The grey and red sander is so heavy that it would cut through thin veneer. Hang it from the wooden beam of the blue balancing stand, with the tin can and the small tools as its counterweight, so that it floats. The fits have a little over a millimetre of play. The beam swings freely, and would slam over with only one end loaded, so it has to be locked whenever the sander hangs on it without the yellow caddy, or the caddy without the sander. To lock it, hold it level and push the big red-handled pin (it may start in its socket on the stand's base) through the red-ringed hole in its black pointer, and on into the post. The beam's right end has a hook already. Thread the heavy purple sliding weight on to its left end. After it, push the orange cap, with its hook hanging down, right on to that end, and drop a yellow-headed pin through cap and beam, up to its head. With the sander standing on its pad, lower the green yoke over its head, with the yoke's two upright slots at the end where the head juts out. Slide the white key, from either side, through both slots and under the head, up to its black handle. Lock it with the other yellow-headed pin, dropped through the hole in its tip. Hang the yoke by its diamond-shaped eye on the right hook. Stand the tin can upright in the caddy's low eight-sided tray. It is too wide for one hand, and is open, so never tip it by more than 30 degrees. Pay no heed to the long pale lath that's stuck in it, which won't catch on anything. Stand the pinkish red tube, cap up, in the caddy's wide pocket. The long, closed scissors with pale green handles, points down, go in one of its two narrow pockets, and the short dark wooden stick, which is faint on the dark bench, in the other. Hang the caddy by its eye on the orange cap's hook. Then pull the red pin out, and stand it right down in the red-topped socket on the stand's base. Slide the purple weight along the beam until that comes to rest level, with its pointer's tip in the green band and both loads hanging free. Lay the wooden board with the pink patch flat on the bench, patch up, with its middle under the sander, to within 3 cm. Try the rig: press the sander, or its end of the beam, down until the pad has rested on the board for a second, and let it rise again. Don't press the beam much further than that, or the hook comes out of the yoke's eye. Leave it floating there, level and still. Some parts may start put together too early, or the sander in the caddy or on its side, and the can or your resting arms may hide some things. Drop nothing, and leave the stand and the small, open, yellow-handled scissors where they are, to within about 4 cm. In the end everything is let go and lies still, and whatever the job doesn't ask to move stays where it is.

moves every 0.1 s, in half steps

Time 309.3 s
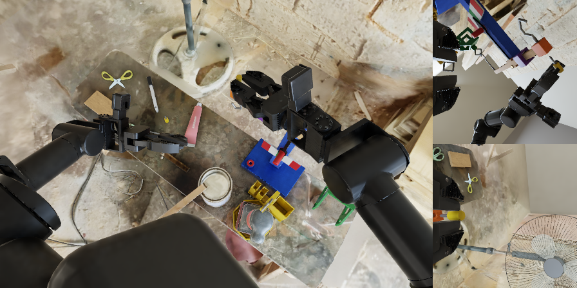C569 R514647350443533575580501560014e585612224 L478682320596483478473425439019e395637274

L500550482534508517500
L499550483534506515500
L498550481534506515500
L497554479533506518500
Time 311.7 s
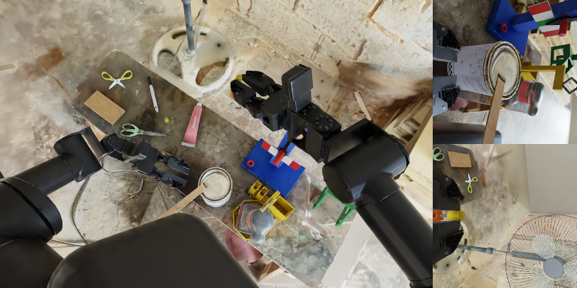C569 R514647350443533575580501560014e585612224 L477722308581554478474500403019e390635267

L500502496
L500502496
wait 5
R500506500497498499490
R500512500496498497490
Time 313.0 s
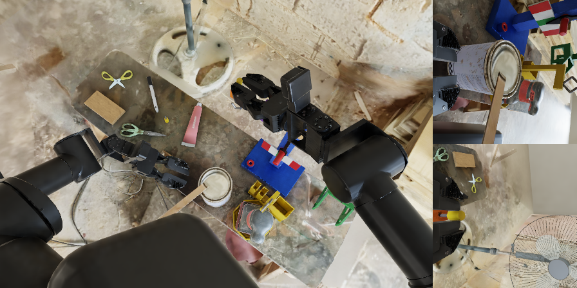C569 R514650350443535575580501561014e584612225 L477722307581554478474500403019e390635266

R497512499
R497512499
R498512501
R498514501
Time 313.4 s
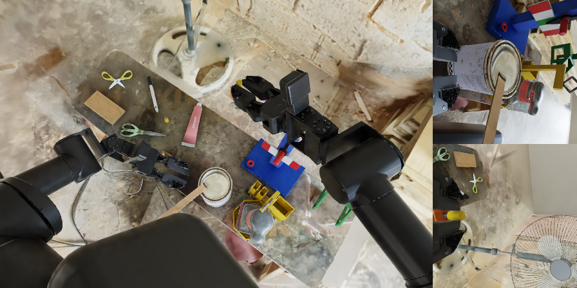C569 R514652350443534575580501561014e584613225 L477722307581554478474500403019e390635266

R497516499
R497512499
R498510501
R498512501
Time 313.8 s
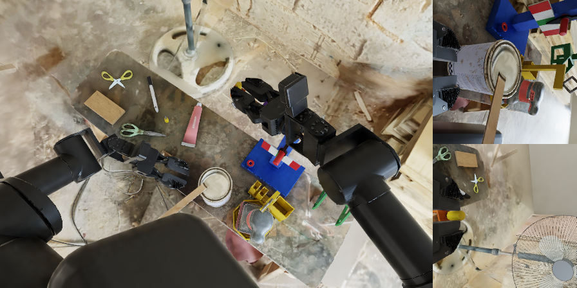C569 R514655350443534575580501561014e583614225 L477722307581554478474500403019e390635266

R497512499
R497508499
hold
hold
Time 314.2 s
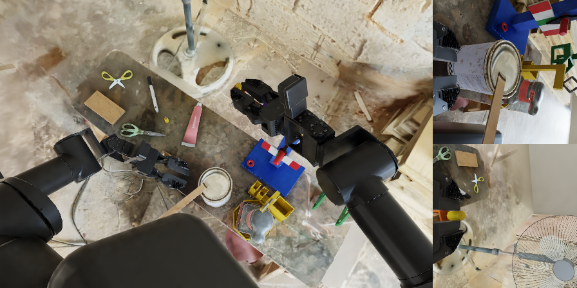C569 R514655350443534575580501561014e583615225 L477722307581554478474500403019e390635266

hold
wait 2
R499502498497500499540 L500500500500500500539
R499502498497500499540 L500500500500500500539
R500500500499500498540 L500500500500500500530
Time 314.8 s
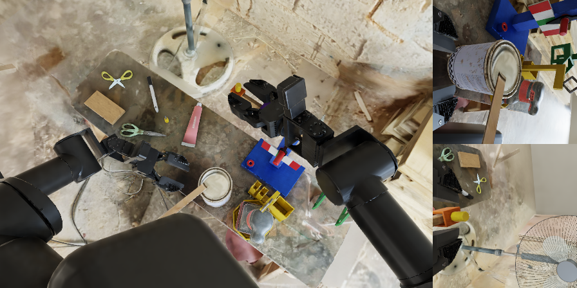C569 R514657350443536574580501561043e583615225 L477722307581554478474500403050e390635266

R499492503502500499540 L500500500500500500513
R499492503502500499533
R499492503501500502523
R499494503501500502512
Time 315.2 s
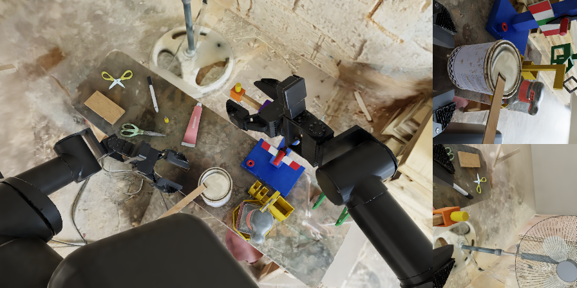C569 R514657350443536574580501561080e583614225 L477722307581554478474500403058e390635266

R499494503
R499492503
R499492503
R499492503
R499492503
R510486489
R520480473
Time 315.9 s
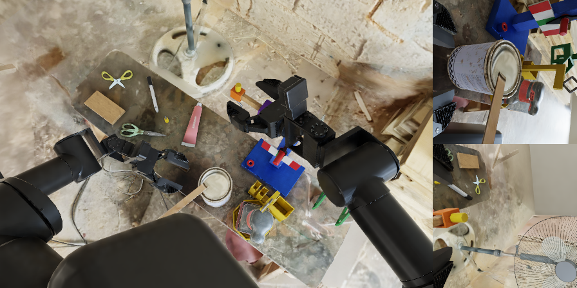C569 R515655348443535574579502561083e584614223 L477722307581554478474500403058e390635266

R527474454500506500500
R520464444500510500500
R506474460
R478478466497514504500
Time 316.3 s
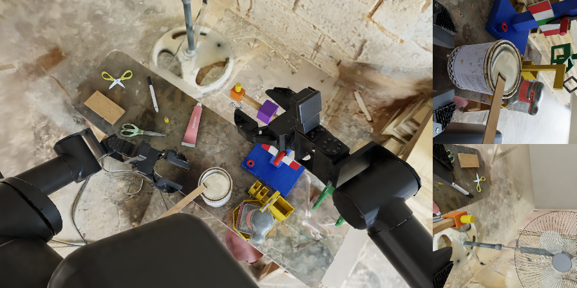C569 R519651340448536578584502554083e590613215 L477722307581554478474500403058e390635266

R459476460494528505500
R458478462497518504500
R467490454497516504500e491532476
R479504441495526504500e487544462
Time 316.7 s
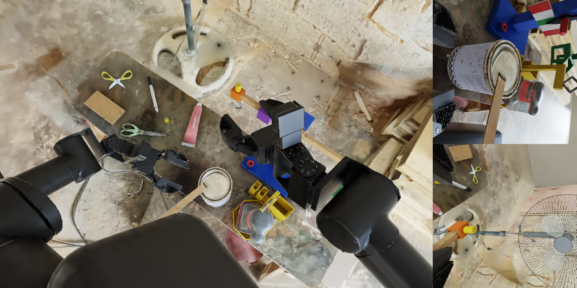C569 R514648334460537584591505541083e589616212 L477722307581554478474500403058e390635266

R469506437496520506500
R481518440497514504500
R498530439499514503500
R500542434499514503500
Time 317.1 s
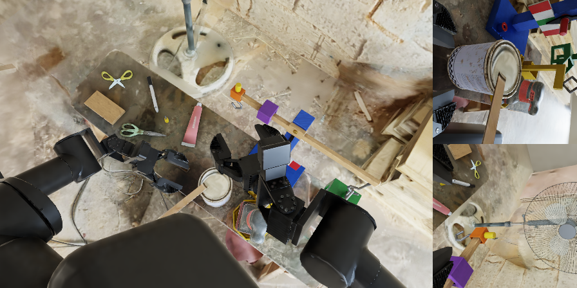C569 R512652320473537589596508527083e588623202 L477722307581554478474500403058e390635266

R496530453497508504500
R499530454497506504500
R507532448501510502500
R504548434497512504500e488524433
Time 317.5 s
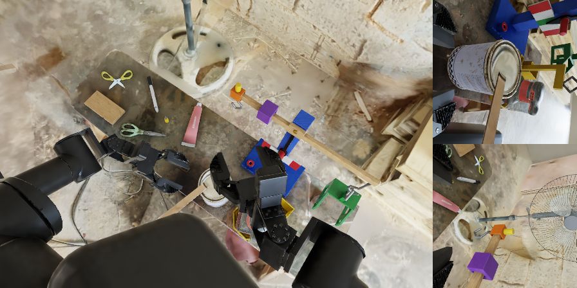C569 R513659310478537590598509520083e587627193 L477722307581554478474500403058e390635266

R498532453497506504500e489520452
R501532455497508504500
R508532450501512502500
R504548434497512504500
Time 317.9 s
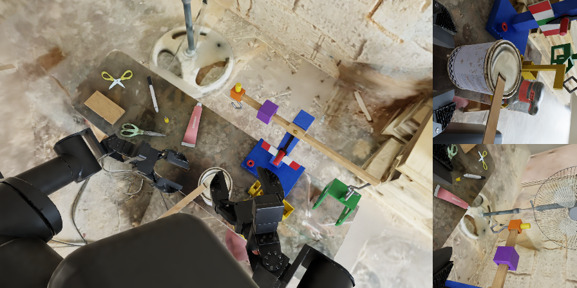C569 R514665302483537591599510514083e585629184 L477722307581554478474500403058e390635266

R500534453497506504500
R505534458499506503500
R511538453502510504500
R512556437497512504500
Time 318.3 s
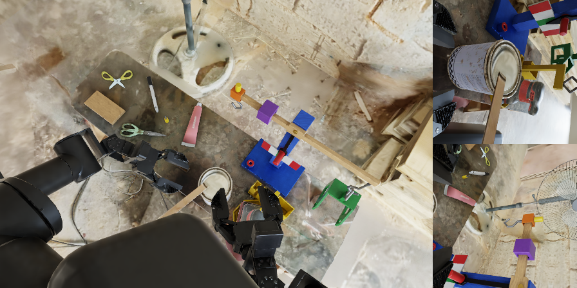C569 R515673291489536593599512507083e583630174 L477722307581554478474500403058e390635266

R508540456496508502500
R510540460496508502500
R520542458501512502500
R520560444497512504500e479504450
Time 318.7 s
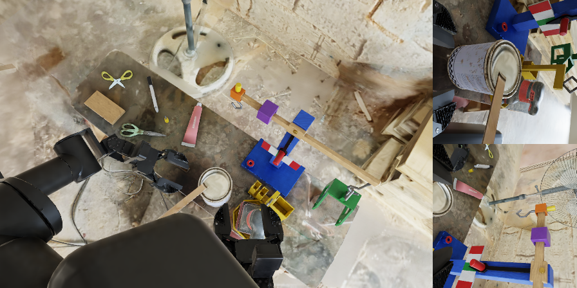C569 R518681283495536593599514500083e581630167 L477722307581554478474500403058e390635266

R514544460497508504500e483504464
R519542465499510503500
R524544462501512502500
R525562451498512501500
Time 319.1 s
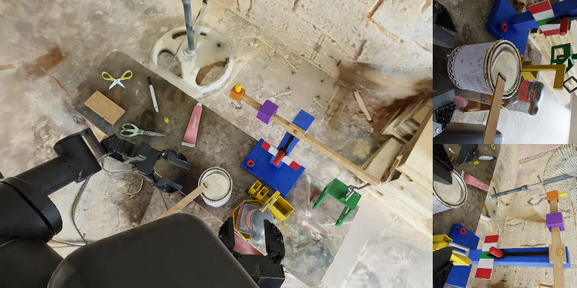C569 R522689275501536593598516493083e577631161 L477722307581554478474500403058e390635266

R518544463498508501500
R518544463498508501500
R522546461501510502500
R525560451499512503500
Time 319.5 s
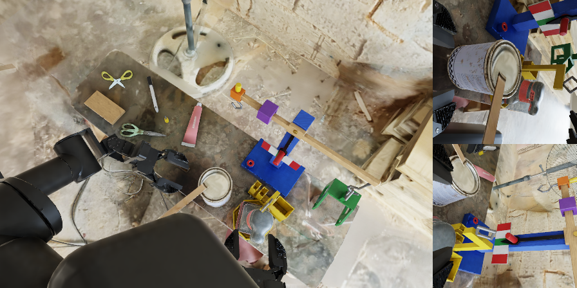C569 R526698268507535593598518486083e574632157 L477722307581554478474500403058e390635266

R517542466500508500500
R514536469500506500500
R516532473501508502500
R515536471498508501500e476508482
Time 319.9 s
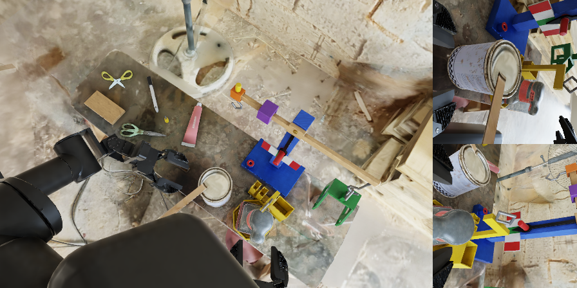C569 R529705262511535593597518482083e571634155 L477722307581554478474500403058e390635266

R511528477500506500500e477508484
R511522482
R509516487500504500500
R508512489
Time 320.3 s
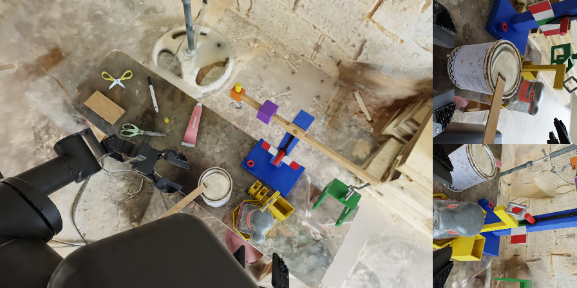C569 R531709258514535593596519479083e568635153 L477722307581554478474500403058e390635266

R507510490
R507510492500502500500
R504508494
R504508494
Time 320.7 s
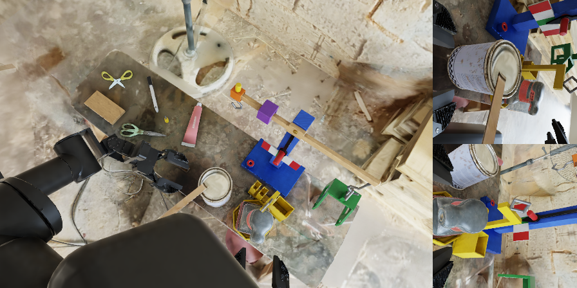C569 R532711257515535592596519478083e567635153 L477722307581554478474500403058e390635266

R506508493501502502500
R504506494
R503504496
hold
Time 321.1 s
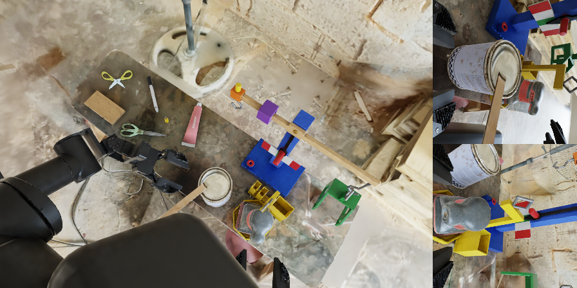C569 R532712255515535592595520477083e566636153 L477722307581554478474500403058e390635266

hold
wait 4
R501506517499502498500
R503512534
R506518555498500496500
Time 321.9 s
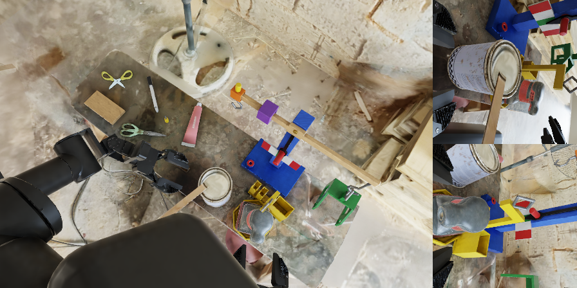C569 R532714260516536592595519476083e565638155 L477722307581554478474500403058e390635266

R511524566497498495500
R509514547
R510512540
R507518539
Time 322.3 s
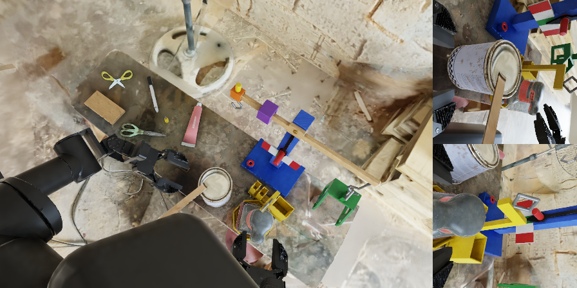C569 R534718269516537592596518476083e564641160 L477722307581554478474500403058e390635266

R507510534
R508510527
R506512526
R506508528e485510511
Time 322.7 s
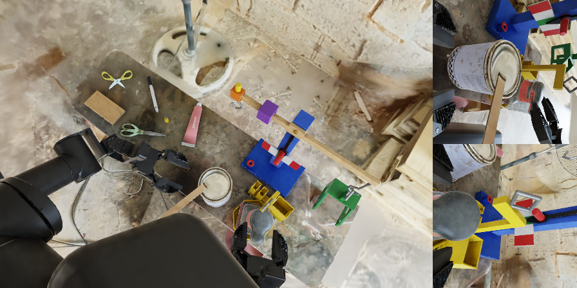C569 R534720274516536592596517476083e562643164 L477722307581554478474500403058e390635266

R507508523e486508507
R505506511
R503506507
R502508510
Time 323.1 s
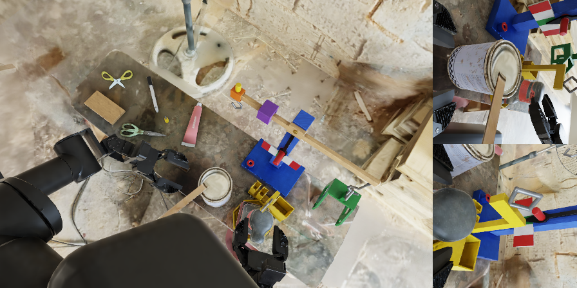C569 R535721278516536592596517476083e560644165 L477722307581554478474500403058e390635266

R502506514
R503504516
R505506515
R502504510
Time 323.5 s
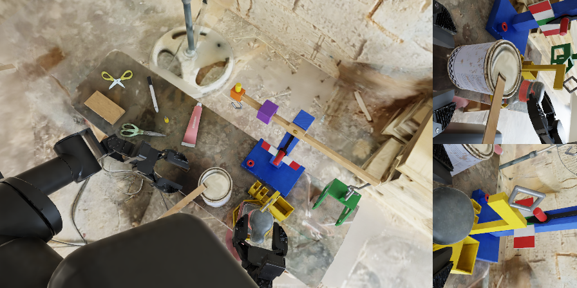C569 R536722280516536592596517476083e559645167 L477722307581554478474500403058e390635266

R502502504
R501500502
hold
R501500502499500498460
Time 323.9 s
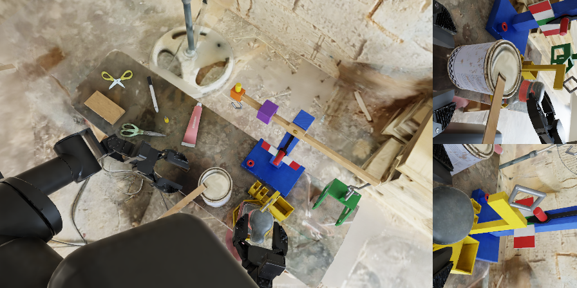C569 R536722280516536592596517476081e559645167 L477722307581554478474500403058e390635266

R501500502499500498460
R501498502500500500460
R503498501500500500460
R503498501502500499460
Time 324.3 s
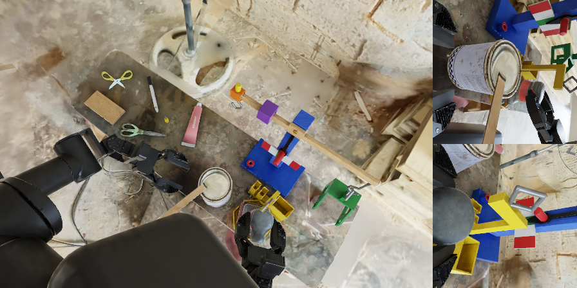C569 R536722280516537592596517476071e559645167 L477722307581554478474500403058e390635266

R501498502502500499460
R500492504496502497490
R498486505493502494490
R495478509492500493490
